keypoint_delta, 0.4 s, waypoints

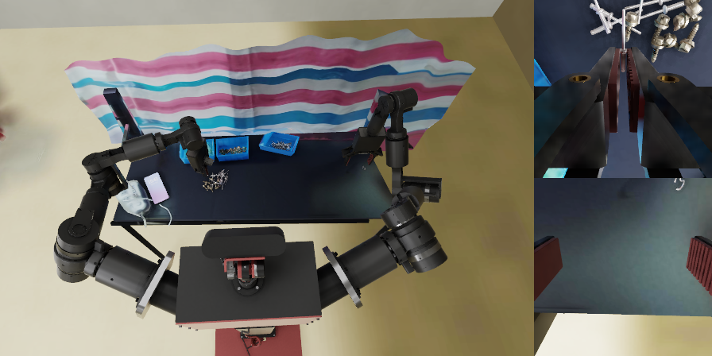R 373 1145 652, 1 100 -1, 100 0 5, 86. L -260 1253 661, 0 100 0, -32 0 -95, 5. Camera 1288, 1 89 45, 100 -1 0

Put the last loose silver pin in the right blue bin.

R500500500500500499500500500 L508484505510501504505501496
